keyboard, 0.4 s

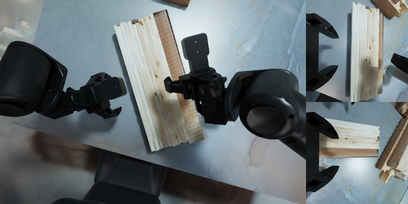R 107 548 70, -10 94 32, 96 1 29, 94. L -122 600 8, 33 94 10, 29 0 -96, 94. Camera 688, 2 100 -3, 100 -2 0

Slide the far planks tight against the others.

esc
